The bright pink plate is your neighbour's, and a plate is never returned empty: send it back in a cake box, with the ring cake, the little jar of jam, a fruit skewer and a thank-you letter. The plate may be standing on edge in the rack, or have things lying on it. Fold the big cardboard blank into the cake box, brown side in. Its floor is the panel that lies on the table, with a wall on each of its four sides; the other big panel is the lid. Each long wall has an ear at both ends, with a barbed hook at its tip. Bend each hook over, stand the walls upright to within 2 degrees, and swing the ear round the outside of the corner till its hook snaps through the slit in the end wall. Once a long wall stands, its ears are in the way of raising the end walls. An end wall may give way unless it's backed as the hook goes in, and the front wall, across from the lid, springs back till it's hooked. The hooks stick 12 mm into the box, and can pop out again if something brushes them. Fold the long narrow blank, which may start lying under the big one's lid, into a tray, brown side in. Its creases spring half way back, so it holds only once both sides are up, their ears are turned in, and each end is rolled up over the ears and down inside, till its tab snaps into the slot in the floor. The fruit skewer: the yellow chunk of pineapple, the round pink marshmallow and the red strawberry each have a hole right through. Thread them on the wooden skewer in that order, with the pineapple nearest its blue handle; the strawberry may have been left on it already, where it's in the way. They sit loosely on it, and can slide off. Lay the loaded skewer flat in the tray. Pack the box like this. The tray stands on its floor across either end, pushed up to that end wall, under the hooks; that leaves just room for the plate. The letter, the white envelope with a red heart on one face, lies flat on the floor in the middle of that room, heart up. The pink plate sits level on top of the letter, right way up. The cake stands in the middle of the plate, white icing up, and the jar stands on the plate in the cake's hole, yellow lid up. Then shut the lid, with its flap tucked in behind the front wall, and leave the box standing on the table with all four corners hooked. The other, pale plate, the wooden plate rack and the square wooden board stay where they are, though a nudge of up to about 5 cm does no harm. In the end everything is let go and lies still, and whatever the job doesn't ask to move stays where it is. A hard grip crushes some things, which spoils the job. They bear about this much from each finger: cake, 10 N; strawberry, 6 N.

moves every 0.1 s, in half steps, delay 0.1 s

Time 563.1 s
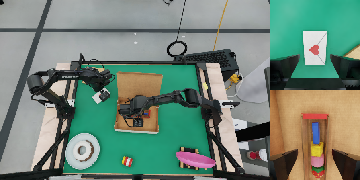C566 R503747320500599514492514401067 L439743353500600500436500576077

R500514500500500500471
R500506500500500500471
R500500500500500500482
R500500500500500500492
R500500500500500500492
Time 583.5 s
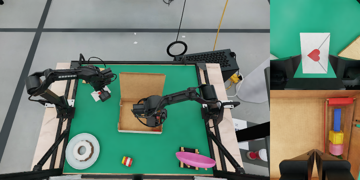C566 R520745314500600500600500493000 L442732350500600500441500581068

R499488498 L505474498500506500500
R501450502 L512440492500512500500
R503412501 L518404487500518500500
R506430495497504499514 L517420488500514500500
R510472489497508497507 L512456492502508499500
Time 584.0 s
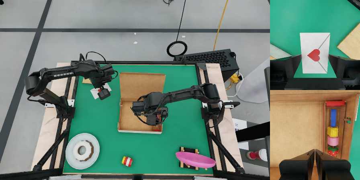C566 R520731314500600500600500493002 L445717348500600500450500587068

R511494486496508495500 L512476492500506500500
R513492485496510495500 L512474492
R514492487494510496500 L512472492500506500500
R511492486495510498500 L510472493
R512492488496508495500 L512474492500506500500
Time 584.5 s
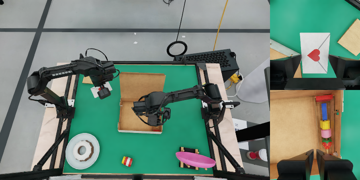C566 R523730310503600495599497484004 L448710346500600500454500589068

R510492489497506497500 L511480495
R510492489497508497500 L516486491500506500500
R512492488496510495500 L520490487
R513492485496510495500 L524490485500506500500
R515492485494508496500 L524490485500506500500
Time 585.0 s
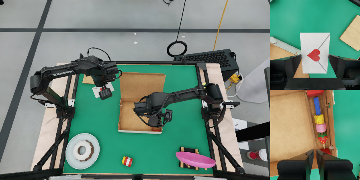C566 R526728307506600492597492477004 L452706344500600500458500591068

R513492485495508498500 L524492485500506500500
R513492485494510496500 L524492485500506500500
R513492485496510495500 L524492485
R510492489497508497500 L519492489500504500500
R510492489497506497505 L519498489
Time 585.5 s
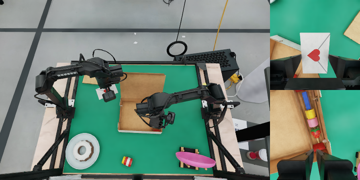C566 R529726304508599488595489470004 L458704340500600500462500592068

R512494488497508497505 L523500488500504500500
R512492488497508497500 L526500484500506500500
R512492488496508495500 L526500484
R513492485494508496500 L526500484500506500500
R513490485494510496500 L527500486
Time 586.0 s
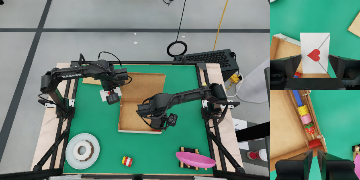C566 R531724301510598484592485464008 L464705337500600500465500594068

R513492485497510497500 L526498484500506500500
R512494488497508497500 L522500486
R512494488496508495500 L522500486499504498500
R511492486496508495500 L525500487501504497500
R512490488496508495500 L527498486501506497500
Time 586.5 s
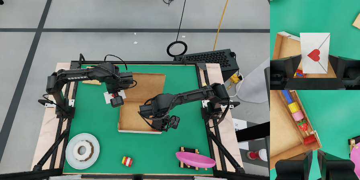C566 R534722297511597480589481458008 L470705333500600500470500595068

R511490486495510498500 L528498483499506498500
R513490485495510498500 L526500484499506498500
R513492485495510498500 L526500484499506498500
R512492488496508495500 L527500486501506497500
R510494489496508495500 L523500488
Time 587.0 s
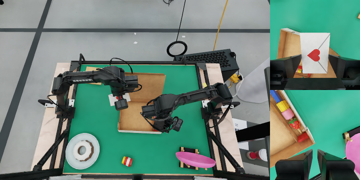C566 R537720294512596475585477452008 L477704329502600500474501597068

R512494488496508495508 L522502486501504497500
R512492488497508497508 L524504485499504498500
R512492488497508497505 L526504484498506496500
R511492486495508498500 L528504483500506496500
R513492485494510496500 L527504486501506497500
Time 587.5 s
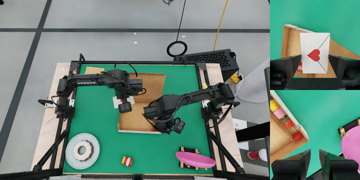C566 R540718291513595471580473447016 L483705326505600500478501598068

R513492485496510495500 L527502486501506497500
R514492487496510495500 L526504484
R510492489497508497500 L522504486499504498500
R510492489497508497500 L518510487500504500500
R512492488496508495500 L517516490500506500500
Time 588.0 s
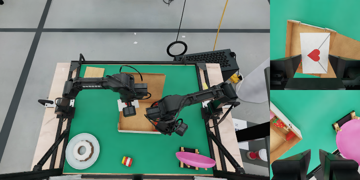C566 R542716288513594467575469441016 L488707322506600500482502598068

R513492485494508496500 L519522489501506502500
R513492485494508496500 L519522489499506503500
R513492485496510495500 L519520489501506502500
R513492485496510495500 L517520488501506502500
R511492486495510498500 L517522488501506502500
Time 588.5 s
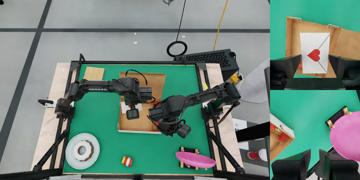C566 R546713284514592462568464437016 L493712319504600500487501599068

R511494491497506497500 L516516491
R511494491497506497507 L511520495499504503500
R512492488496508495507 L509524496499506503500
R511492486496510495500 L508528494501506502500
R511492486496510495500 L508528494501506502500
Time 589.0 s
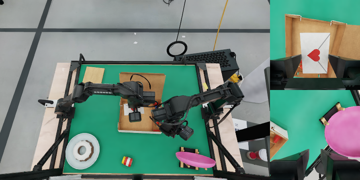C566 R548711281513590458563460434022 L496718318502600500491501600068

R512492488497510497500 L508530494501504502500
R514492487495510498500 L506530495500506504500
R512492488494508496500 L507530497500506504500
R512492488496506495500 L506524495
R510492487497508497500 L506524495500504500500
